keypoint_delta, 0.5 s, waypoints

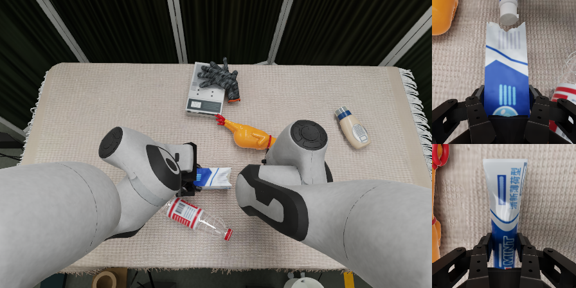R 160 779 200, -5 100 0, 3 0 -100, 33. L -50 774 200, 46 89 1, 2 0 -100, 52. Camera 844, 1 93 37, 100 -1 0

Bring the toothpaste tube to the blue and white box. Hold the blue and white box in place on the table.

R492491500502501495500501504 L498497497500499538502499459
